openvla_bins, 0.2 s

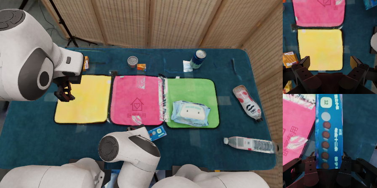R -9 219 767, 25 21 94, 38 88 -29, 42. L -252 -28 614, 1 35 94, -4 94 -35, 85. Camera 880, 0 -34 -94

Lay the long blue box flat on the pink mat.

123 89 145 126 134 147 5 128 128 128 128 128 128 255
